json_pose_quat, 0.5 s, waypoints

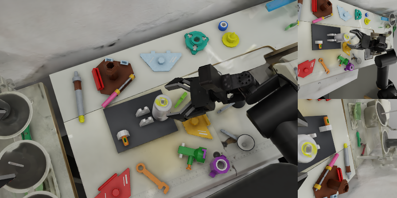R 354 -101 105, 32 81 -49, 93 -36 1, 75. L 318 225 336, -6 -71 -70, -100 8 0, 107. Camera 148 47 799, 32 -14 -94, -39 -92 0
{"right": {"position": [0.354, -0.101, 0.105], "rotation": [0.282, -0.710, -0.489, -0.422], "gripper": 0.075}, "left": {"position": [0.318, 0.225, 0.336], "rotation": [0.284, 0.625, -0.679, 0.260], "gripper": 0.107}}

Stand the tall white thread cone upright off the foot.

{"right": {"position": [0.360, -0.088, 0.087], "rotation": [0.284, -0.711, -0.485, -0.421]}, "left": {"rotation": [0.283, 0.625, -0.679, 0.261]}}
